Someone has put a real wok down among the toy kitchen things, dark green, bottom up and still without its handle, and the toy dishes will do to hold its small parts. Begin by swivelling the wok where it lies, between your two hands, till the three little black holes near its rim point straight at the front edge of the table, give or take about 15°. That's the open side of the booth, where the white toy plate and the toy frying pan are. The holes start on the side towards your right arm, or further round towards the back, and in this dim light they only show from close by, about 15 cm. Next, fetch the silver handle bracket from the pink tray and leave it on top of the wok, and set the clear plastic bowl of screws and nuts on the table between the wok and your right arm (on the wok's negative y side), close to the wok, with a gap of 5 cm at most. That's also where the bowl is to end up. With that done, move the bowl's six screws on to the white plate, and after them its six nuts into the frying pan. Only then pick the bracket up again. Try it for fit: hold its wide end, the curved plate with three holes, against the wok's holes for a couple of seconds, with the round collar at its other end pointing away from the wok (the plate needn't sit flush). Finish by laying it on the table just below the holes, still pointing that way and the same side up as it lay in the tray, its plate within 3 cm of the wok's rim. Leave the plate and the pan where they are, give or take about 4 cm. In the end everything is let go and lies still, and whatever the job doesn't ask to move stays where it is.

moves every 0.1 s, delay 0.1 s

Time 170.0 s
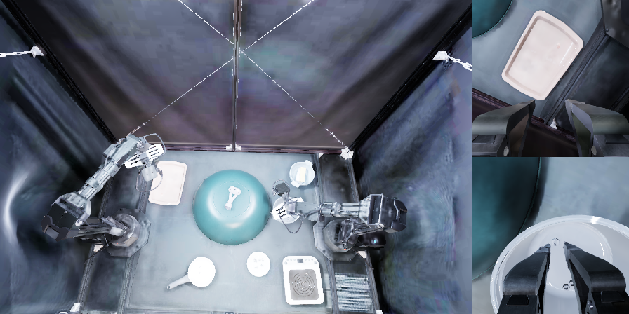C564 R561805328484596524591505541013 L418758363500600502589499546036

R505503498500500498495
R505503498499500498495
R505503498499499498495
R506504497
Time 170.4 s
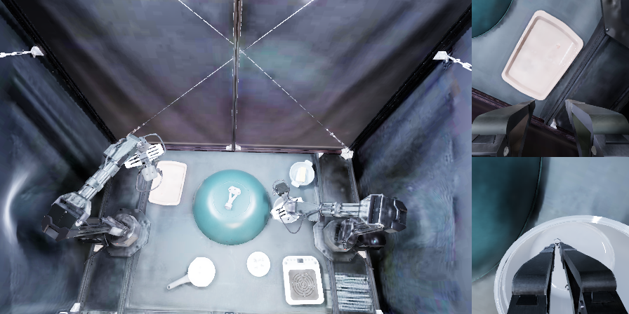C564 R560805329483596524591506541002 L418758363500600502589499546036

R506504497
R506504498
R505504498
R506504497
R506504498
R505504497
R506504498
R506504498
R505504497
R505503498
R506504498
R506504498
R505504498
R506504498499500498512
R506503497499500498512
R506504497499500498509
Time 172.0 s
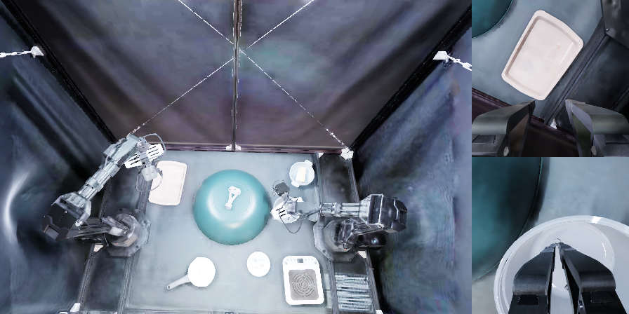C564 R561805329483596524591505541006 L418758363500600502589499546036

R504503497
R505503497
R504503496
R505503497
R504503497
R505503497
R504503496
R504503497
R505503497
R504502497
R505503497
R506496495
R507488494
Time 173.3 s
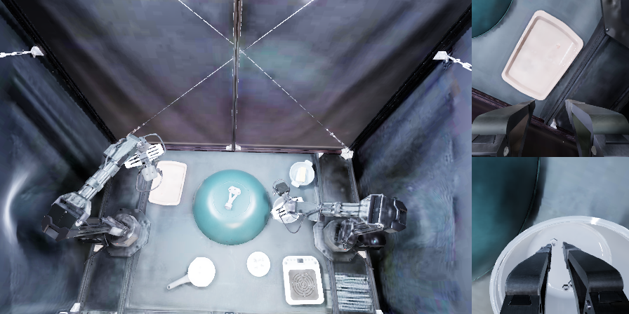C564 R561805329484596524591505541011 L418758363500600502589499546036

R509470489
R509455486
R505451486500492500500
R502455488501486500500
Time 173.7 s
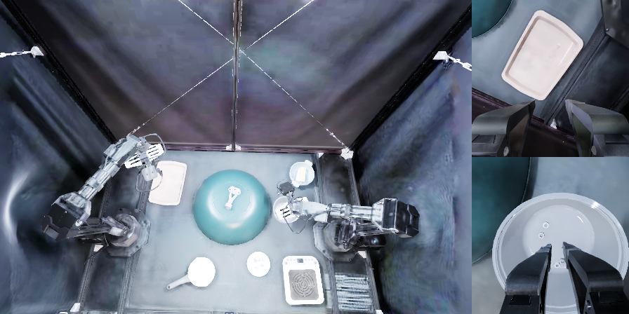C564 R565796326487596523591502541011 L418758363500600502589499546036

R499468493501476500500
R496478495501468500500
R495484499501465499500
R495486501501464499500
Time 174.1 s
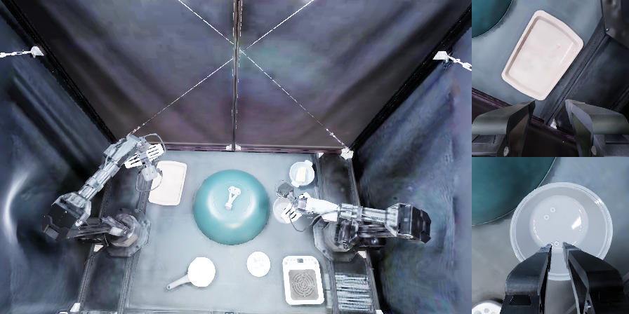C564 R566787323483597518572500569011 L418758363500600502589499546036

R495486501501463500500
R495486501501464500500
R494485501501464500500
R494486500501464500500
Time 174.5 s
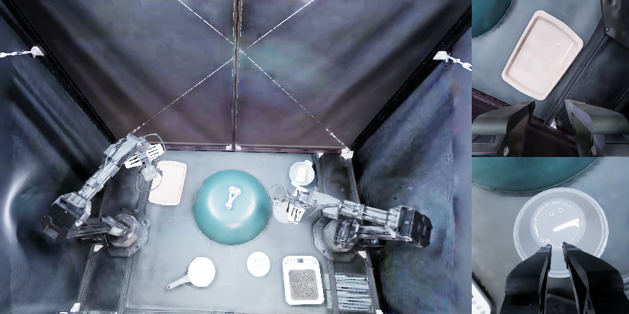C564 R565784324479597510531497595011 L418758363500600502589499546036

R495487500501463499500
R495488500501463499500
R495497500501470499500
R495506500500477499500
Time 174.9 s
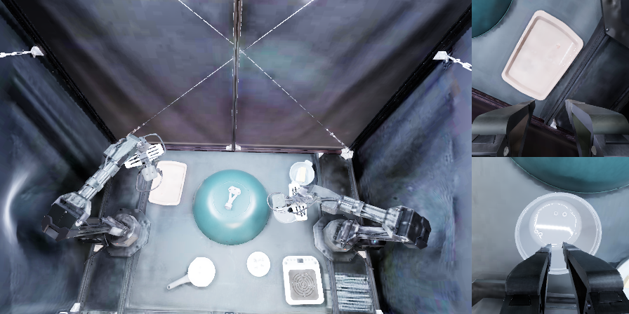C564 R565781324479598501484495599011 L418758363500600502589499546036

R496515499499487500500
R495519500499495501500
R498514499
R499506498
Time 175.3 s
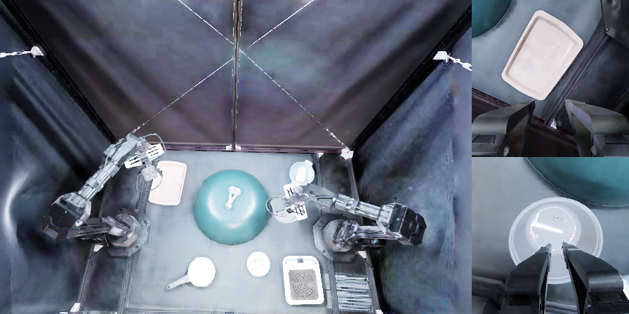C564 R563786325480598498469495595011 L418758363500600502589499546036

R500502497
R500501497
R501502497
R500501497
R500501497
R500500497
R500500498
R500500497
R500500498
R500500497
R501501497
R500500498
R500500497
R500500497
R500500497
R500500497
R500501497
R500500497
R500500497
R500501497
R500501497
R500500497
R500500497
R500504498498497501500
R499507498498493502500
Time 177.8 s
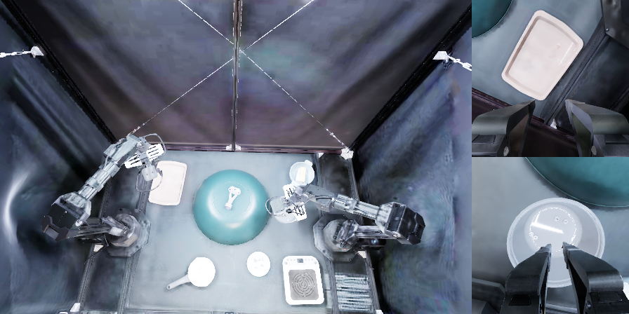C564 R563787325480598498468495595011 L418758363500600502589499546036

R499513500496487503500
R498518500495482503500
R497522501494481503500
R497524500494481503500
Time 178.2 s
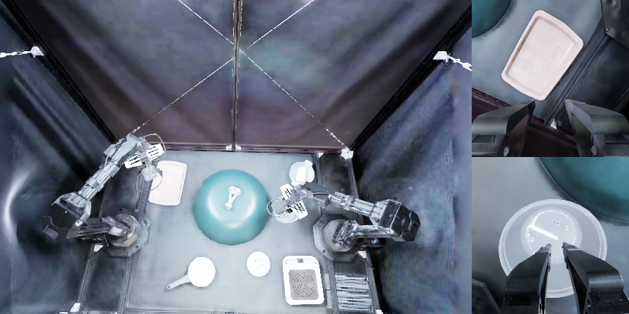C564 R563792326478597491450497587011 L418758363500600502589499546036

R495529497495488503500
R493533494497494502500
R493526493
R495517492
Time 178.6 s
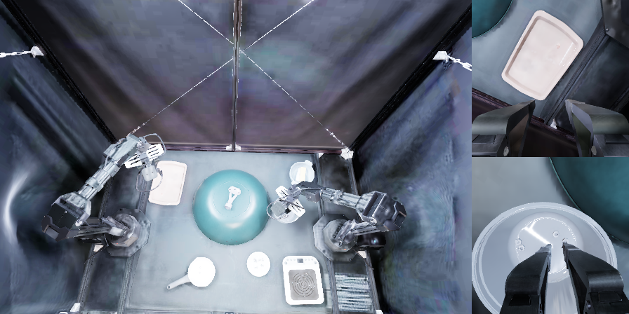C564 R561802326477596484438498579011 L418758363500600502589499546036

R497511492
R498508493
R498505494
R501504493
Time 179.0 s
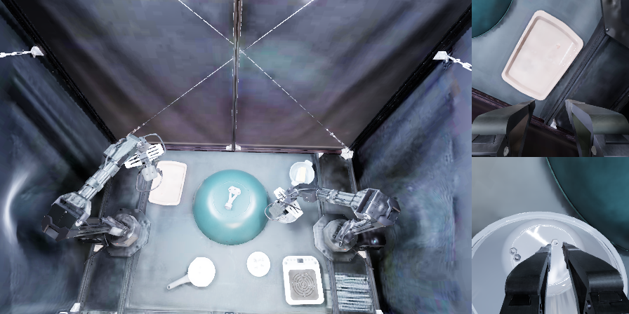C564 R559805326476596484439498579011 L418758363500600502589499546036

R501503493
R501503493
R501503493
R501503493
R501503493
R501503493
R503499493
R503496494
R504489494
R505482495
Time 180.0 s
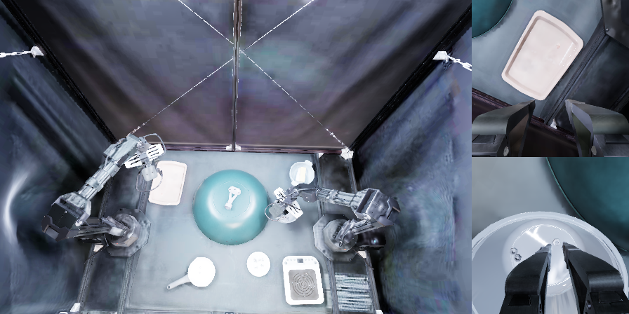C564 R560805326477596484438498579011 L418758363500600502589499546036

R501491495
R496503494
R494509495
R495512492
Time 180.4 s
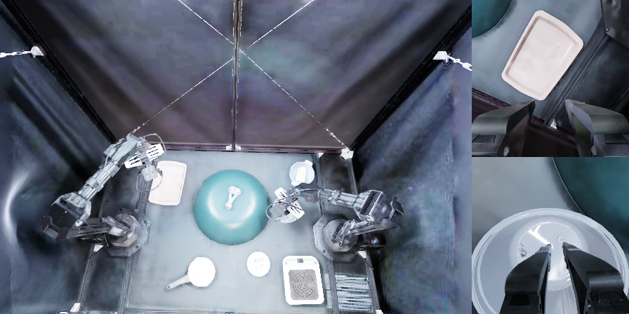C564 R560804325477596484438498579011 L418758363500600502589499546036

R498508492
R499504493
R502504493
R502503493
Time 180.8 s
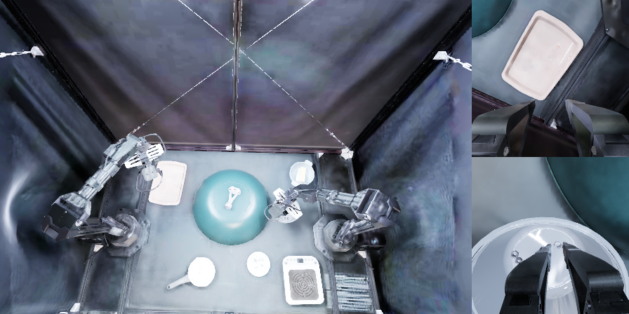C564 R559806325476596485439497579011 L418758363500600502589499546036

R502503493
R502503493
R502503493
R502503494
R503503494498499499495
R503503494498499499495
R503502494498499499495
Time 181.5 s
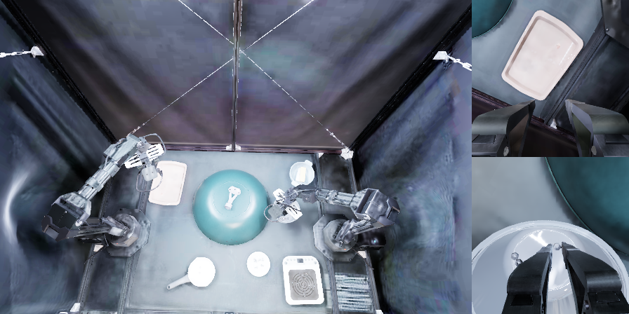C564 R559806325476596484439497579008 L418758363500600502589499546036

R504502494498499499495
R503502494499499499495
R503502493498498499495
R503502494498499499506
R503502494
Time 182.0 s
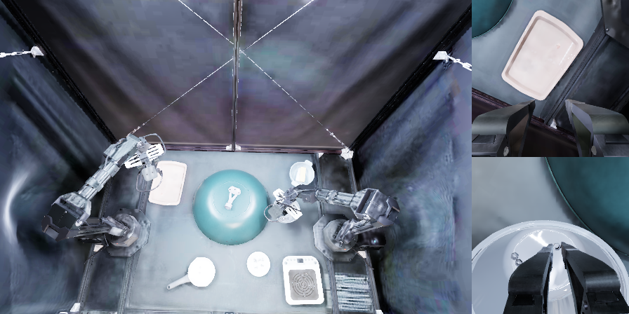C564 R559806325476596484439497579007 L418758363500600502589499546036

R503502493
R503502494
R502501494
R503502494
R503502494
R503502494
R505494495
R506487497
R511462501
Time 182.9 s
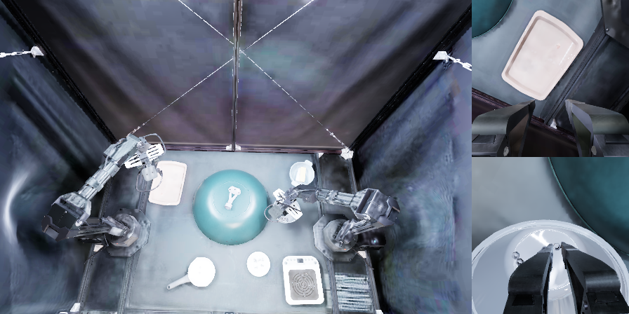C564 R560805324477596483438499578007 L418758363500600502589499546036

R513439506
R505432503
R497437497500502502500
R471460478500505503500
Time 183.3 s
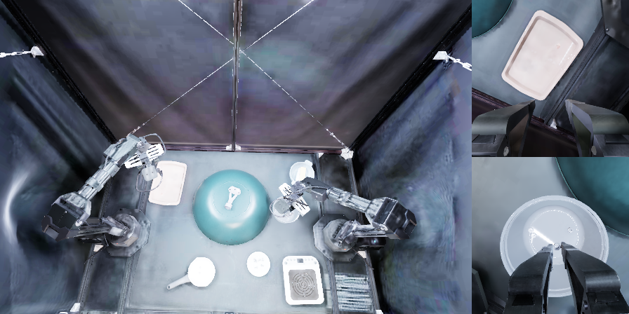C564 R563788325478596482439501579007 L418758363500600502589499546036

R448479461500506504500
R433492448499505504500
R429496447499506504500
R428497448499507504500
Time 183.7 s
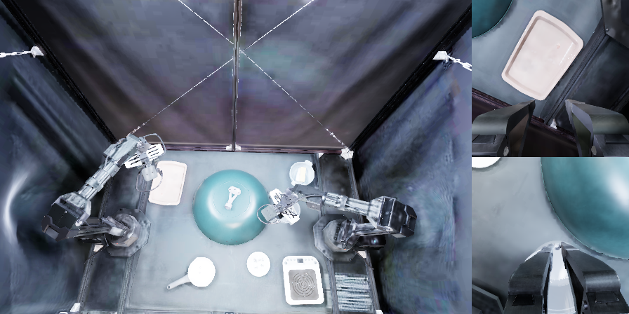C564 R547782314476596485448500585006 L418758363500600502589499546036

R428497447499507504506
R428497447499507504500
R428496446499507505506
R500500500500500500500
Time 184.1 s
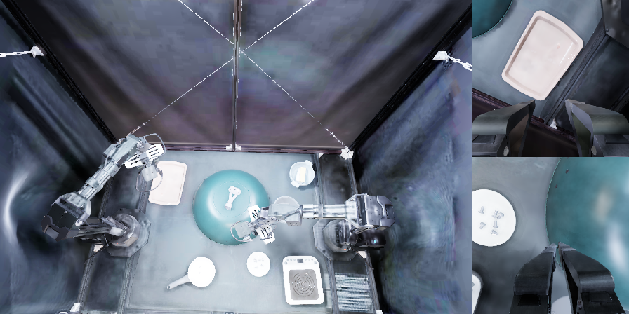C564 R523784297473595488459500591000 L418758363500600502589499546036

R500500500500500500506
R498496504499504501500
R490494491
R495494492
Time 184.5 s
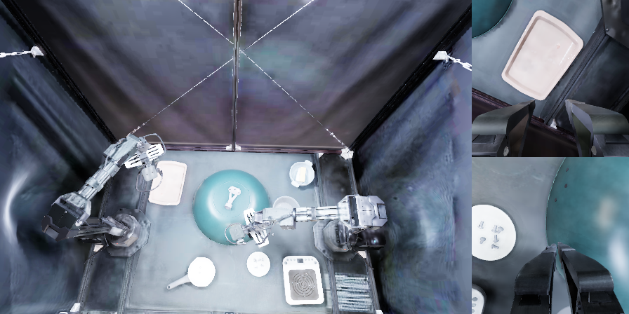C564 R521786296474596489461500592000 L418758363500600502589499546036

R495492494
R495492495
R496492495
R505491497500502500514
R514491498501505497513
R537489500502511491512
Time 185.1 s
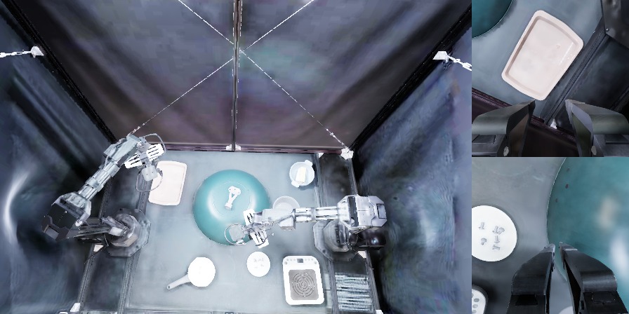C564 R522786296475596490463500593008 L418758363500600502589499546036

R556486503503515487505
R565487504503517485506
R567490505503517484500
R547504502502512489500
